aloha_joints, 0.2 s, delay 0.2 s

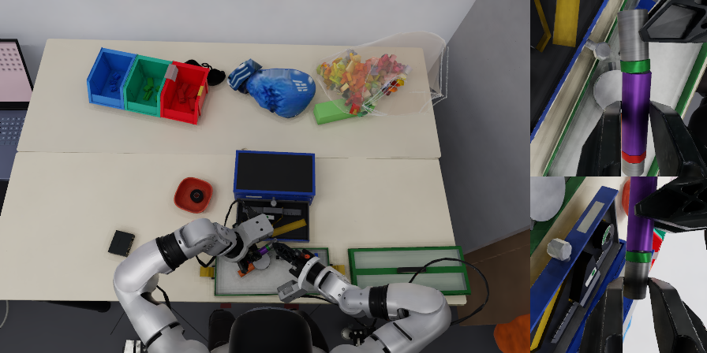R joints -72 -72 103 -43 -30 33 -9, 257 -19 104, 57 74 -36, 5 41 91, 15. L joints -83 55 -61 -10 -99 71 -4, 243 29 95, 2 -50 -87, -86 -45 24, 16. Camera 63 20 1018, 37 0 -93, 3 -100 2
[-1.446, 0.966, -1.062, -0.174, -1.724, 1.238, -0.073, 0.19, -1.256, -1.263, 1.802, -0.749, -0.517, 0.569, -0.154, 0.18]

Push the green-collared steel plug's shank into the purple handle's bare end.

[-1.484, 0.896, -1.062, -0.096, -1.720, 1.263, -0.072, 0.00, -1.229, -1.185, 1.826, -0.784, -0.570, 0.694, -0.116, 0.00]
